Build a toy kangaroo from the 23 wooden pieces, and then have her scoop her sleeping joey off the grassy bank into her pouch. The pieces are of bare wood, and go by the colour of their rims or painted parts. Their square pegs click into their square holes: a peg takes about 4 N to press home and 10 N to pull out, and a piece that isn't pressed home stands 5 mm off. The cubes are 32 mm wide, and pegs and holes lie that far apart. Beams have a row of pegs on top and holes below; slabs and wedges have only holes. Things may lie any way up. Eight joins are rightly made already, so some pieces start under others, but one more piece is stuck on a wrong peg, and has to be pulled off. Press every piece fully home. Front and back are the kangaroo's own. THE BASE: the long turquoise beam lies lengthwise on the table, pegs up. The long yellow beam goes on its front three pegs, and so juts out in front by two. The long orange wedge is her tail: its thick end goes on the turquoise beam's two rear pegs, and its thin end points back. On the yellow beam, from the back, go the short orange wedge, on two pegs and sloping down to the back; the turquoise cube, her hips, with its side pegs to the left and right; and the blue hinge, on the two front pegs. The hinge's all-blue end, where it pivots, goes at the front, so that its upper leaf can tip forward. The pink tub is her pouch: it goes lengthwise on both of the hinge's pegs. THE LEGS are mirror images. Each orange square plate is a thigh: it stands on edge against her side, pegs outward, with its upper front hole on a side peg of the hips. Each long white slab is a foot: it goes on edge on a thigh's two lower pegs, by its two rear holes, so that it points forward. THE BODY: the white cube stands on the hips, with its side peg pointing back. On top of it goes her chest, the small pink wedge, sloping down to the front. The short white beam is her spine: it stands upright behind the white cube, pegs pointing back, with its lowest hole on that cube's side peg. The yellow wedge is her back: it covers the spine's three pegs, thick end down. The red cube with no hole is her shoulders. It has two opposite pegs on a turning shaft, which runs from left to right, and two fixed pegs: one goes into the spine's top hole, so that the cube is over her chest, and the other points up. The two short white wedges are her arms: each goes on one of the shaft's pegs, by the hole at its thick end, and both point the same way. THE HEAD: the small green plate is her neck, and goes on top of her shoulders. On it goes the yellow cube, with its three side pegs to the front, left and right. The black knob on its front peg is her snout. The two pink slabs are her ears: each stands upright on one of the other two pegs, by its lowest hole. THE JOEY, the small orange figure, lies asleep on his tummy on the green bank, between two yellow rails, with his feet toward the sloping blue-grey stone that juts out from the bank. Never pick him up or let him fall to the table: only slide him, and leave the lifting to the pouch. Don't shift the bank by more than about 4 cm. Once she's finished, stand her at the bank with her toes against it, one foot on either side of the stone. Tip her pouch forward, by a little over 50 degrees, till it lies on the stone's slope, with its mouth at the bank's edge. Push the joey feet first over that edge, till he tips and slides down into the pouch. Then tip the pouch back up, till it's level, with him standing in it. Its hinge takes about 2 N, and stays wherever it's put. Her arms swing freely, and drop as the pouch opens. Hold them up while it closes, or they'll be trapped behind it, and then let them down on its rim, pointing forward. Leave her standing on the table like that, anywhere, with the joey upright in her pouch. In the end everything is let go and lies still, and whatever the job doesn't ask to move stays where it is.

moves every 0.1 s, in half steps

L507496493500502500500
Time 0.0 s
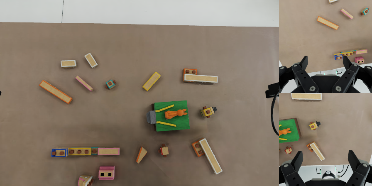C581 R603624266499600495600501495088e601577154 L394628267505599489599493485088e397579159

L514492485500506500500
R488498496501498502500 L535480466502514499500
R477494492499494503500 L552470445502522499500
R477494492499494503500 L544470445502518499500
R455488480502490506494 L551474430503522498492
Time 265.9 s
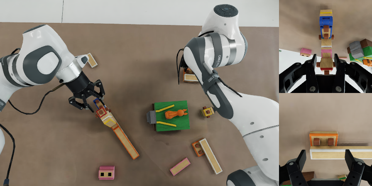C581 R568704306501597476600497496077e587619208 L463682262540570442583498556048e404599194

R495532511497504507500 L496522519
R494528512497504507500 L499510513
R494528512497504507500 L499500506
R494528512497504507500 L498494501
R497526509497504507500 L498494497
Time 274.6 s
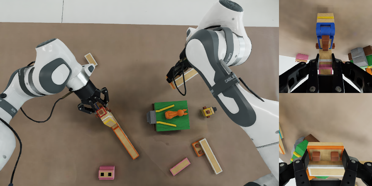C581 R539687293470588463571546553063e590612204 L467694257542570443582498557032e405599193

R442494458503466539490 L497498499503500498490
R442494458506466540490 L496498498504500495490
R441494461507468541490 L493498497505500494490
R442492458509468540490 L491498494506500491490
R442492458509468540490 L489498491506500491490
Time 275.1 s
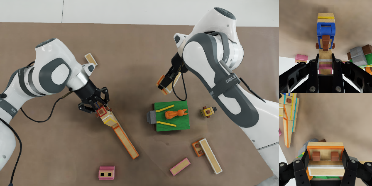C581 R527687287458581459543558570063e591611203 L467693258543570444582495557032e405598193

R442492458509468540490 L485498489506498491490
R443492459511470541490 L481498484506498491490
R443492459511472541490 L480498482508498490490
R443492459512472542490 L481498479506498491490
R444492458512472542490 L481498479507498493490
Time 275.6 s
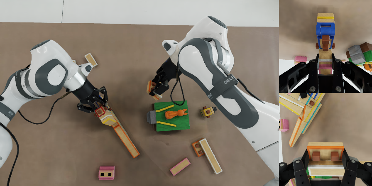C581 R515687281448572455511558580063e592610203 L467693258547570446582489557032e404597192

R444492461514474541490 L482498478505498494490
R444492461514474541490 L484498480504498495490
R444490461515476543490 L484498480
R442490462515476543490 L485498481
R443492464516478545490 L485498481
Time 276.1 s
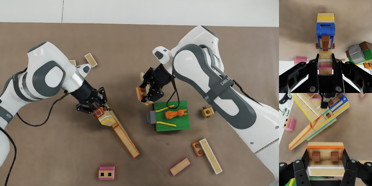C581 R504686274439563451481548586063e593609202 L466693258549570448581486557032e403596190

R442494465518478543490 L486498480
R440502466518480543490 L490498482
R437510466516480545490 L496498488
R432522465518482546490 L503498493
R427534465518482546490 L506498498
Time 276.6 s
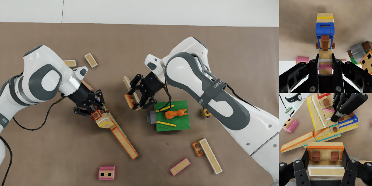C581 R492687267433554449457527586063e593610203 L464693255549570448581486557032e402594188

R424544468518484546490 L506498501
R425546469515486546490 L505498504
R443532481510492535490 L501498504
R452528487507494531490 L501500504
R461524493507496527490 L501500504
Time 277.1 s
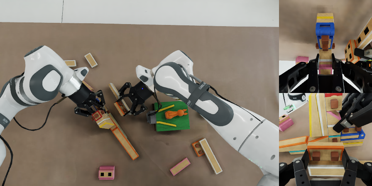C581 R481696261428545447444507583063e592615206 L464693255549570448581486557032e402594188

R464520493504498524490 L501500504
R471522496501500519490 L501500504
R474520498499502516490 L501500504
R480518502499502513490 L501500504
R483512504498504511490 L501500504
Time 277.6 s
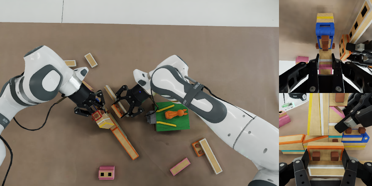C581 R478701259426541447441500581063e592618208 L464693255549570448581486557032e402594188

R482510503496504508490 L501500504
R482508503496504508490 L501500504
R482508503495504506490 L502500503
R481508501496504505490 L502500503
R478508500496504505490
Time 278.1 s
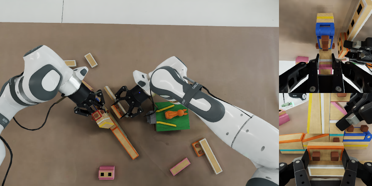C581 R477702259426540446441500581063e592620209 L464693256549570448581486557032e402594188

R478506500496504505490
R480504499496504505490
R482502503496504505490
R485500503496504505490
R486500505496504505490
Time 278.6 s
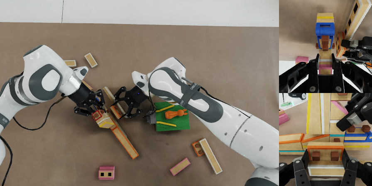C581 R476703258426540447441500581063e592620209 L464693256549570448581485557032e402594188

R486500505496504505490
R488500504496504505490
R491500504
R495500503
R498498504
